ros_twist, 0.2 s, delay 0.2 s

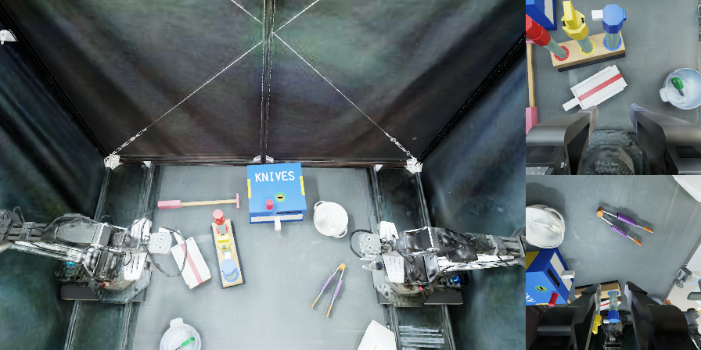R -6 -280 274, -1 44 -90, -100 1 1, 26. L -7 281 268, -1 -41 -91, -100 -1 1, 35. Camera -223 13 1228, 44 -1 -90, 1 -100 2

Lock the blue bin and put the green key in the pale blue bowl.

right_twist: {linear: {x: 0.001, y: 0.000, z: -0.002}, angular: {x: -0.02, y: -0.01, z: 0.00}}
right_gripper: {position: 0.026}
left_twist: {linear: {x: 0.000, y: 0.000, z: 0.000}, angular: {x: 0.00, y: 0.00, z: 0.00}}
left_gripper: {position: 0.036}
